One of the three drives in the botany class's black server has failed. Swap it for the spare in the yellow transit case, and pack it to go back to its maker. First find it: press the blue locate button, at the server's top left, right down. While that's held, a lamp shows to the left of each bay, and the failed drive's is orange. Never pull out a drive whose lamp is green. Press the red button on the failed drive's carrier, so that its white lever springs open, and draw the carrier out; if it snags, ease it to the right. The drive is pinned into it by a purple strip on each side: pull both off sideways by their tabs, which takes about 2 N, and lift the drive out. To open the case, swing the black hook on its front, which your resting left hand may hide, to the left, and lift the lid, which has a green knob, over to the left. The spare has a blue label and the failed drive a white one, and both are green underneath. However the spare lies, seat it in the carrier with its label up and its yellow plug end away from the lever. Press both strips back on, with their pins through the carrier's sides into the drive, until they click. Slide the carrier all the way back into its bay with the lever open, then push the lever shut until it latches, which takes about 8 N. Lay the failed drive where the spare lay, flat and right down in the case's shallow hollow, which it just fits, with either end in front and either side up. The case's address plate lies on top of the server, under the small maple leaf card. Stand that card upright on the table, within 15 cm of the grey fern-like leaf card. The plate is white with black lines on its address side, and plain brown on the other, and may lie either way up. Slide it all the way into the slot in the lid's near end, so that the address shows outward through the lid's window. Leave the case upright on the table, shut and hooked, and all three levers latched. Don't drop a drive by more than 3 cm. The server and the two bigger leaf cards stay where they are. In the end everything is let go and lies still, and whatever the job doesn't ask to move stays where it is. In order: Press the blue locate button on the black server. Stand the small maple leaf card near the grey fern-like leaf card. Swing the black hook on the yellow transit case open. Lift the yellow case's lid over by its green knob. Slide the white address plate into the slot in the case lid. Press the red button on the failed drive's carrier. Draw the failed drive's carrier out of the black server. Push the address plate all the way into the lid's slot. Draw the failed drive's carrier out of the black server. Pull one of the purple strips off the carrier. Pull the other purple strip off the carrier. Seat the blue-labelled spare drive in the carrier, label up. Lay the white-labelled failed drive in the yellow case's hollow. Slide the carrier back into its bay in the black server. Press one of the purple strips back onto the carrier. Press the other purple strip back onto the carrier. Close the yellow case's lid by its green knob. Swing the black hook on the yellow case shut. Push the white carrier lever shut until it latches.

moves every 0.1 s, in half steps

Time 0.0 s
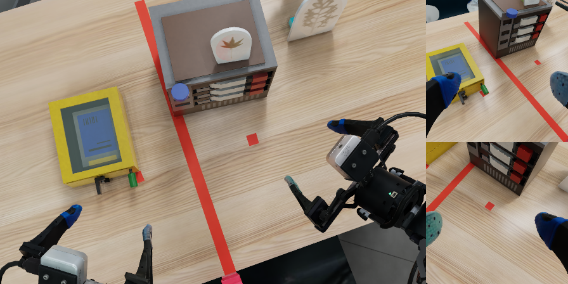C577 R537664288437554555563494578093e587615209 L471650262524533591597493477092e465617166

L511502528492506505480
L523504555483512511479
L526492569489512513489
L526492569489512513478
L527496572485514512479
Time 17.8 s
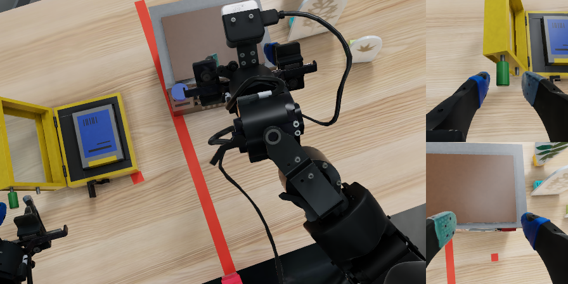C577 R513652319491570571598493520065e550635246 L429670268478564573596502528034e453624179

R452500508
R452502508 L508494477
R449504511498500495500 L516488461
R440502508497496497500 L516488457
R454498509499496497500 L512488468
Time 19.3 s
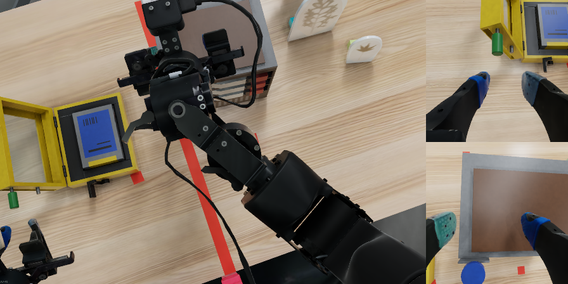C577 R493657324493573568597488523065e535629255 L433668260478565573596502527034e456619172

hold
hold
hold
R500516513
R499532525
R503534516
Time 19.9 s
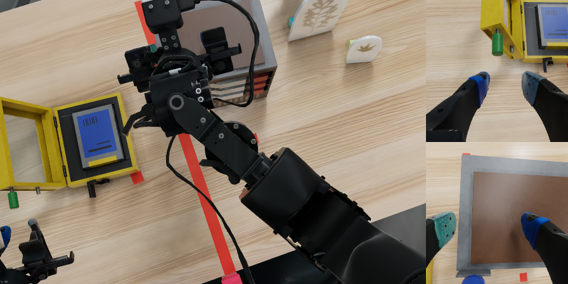C577 R493661327492572569597488523065e535629256 L433668260478565573596502527034e456619172

R504526506
R512514502
R526508505
R536504507e533506508
R538504507e535506509
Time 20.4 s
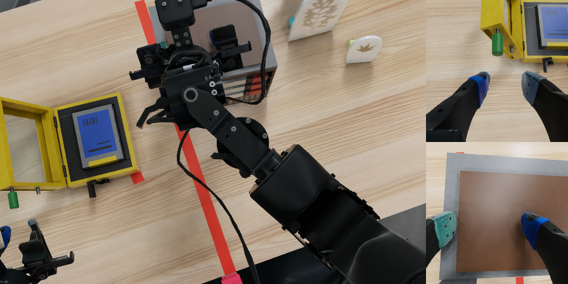C577 R497662329492572569597489523065e538629257 L433668260478565573596502527034e456619172

R536502507
R533504503
R533506502
R537506505
R537506505
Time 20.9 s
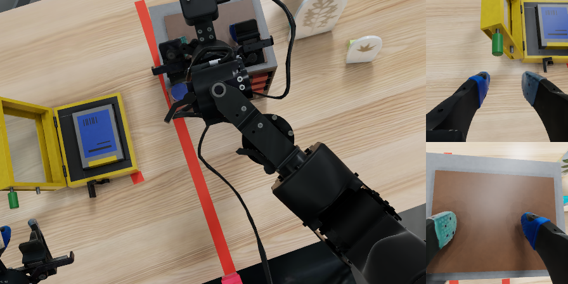C577 R504662331491572569597489523065e544630257 L433668260478565573596502527034e456619172

R537506505
R521484495499500496495
R505464485500500494495
R504464476509494486495
R516476468515488478500
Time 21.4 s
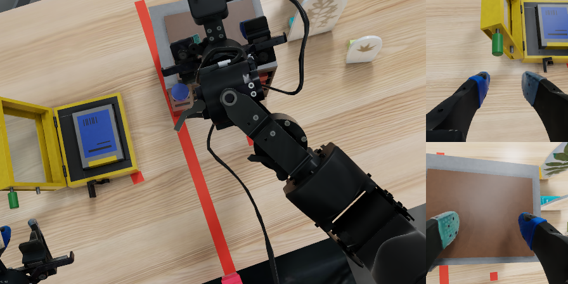C577 R508656329496570572595481524059e548631256 L433668260478565573596502527034e456619172

R528492459517488472500
R529500455515486469500
R527498455515486469494e526516456
R529496455517486470494e523516449
R528500453515488471494
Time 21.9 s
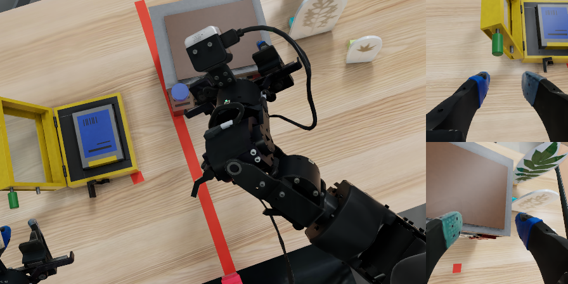C577 R516653319505557582583452528052e555634248 L433668260478565573596502527034e456619172

R528500453513488469500
R528500457516486468500
R527500461515486469500e527504448
R525506466515486469495e522504446
R525512471513490471495
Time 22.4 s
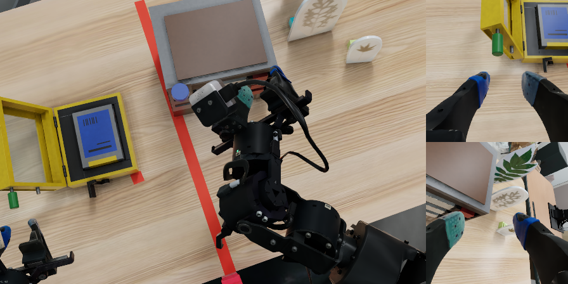C577 R523651311510541591564428526047e563635239 L433668260478565573596502527034e456619172

R526514482513488469494
R522518487516486468500
R524522494517488466495e519496477
R520526497514488467500e514496479
R526530499514490467500
